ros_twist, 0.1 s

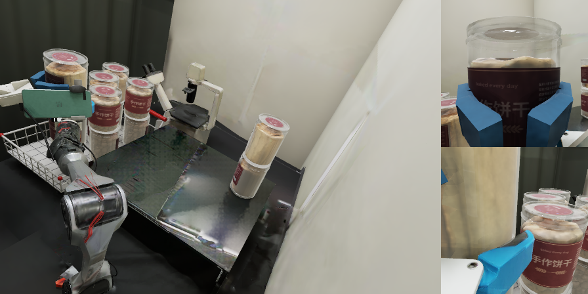R 296 146 347, 63 78 -3, 78 -63 0, 107. L 274 148 433, 84 -43 32, -44 -90 -4, 111. Camera -252 -529 800, 84 21 -51, 39 -87 29

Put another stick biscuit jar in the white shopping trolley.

right_twist: {linear: {x: 0.011, y: 0.119, z: -0.083}, angular: {x: 0.00, y: 0.00, z: 0.34}}
right_gripper: {position: 0.085}
left_twist: {linear: {x: -0.004, y: 0.124, z: -0.062}, angular: {x: -0.02, y: -0.02, z: 0.39}}
left_gripper: {position: 0.085}
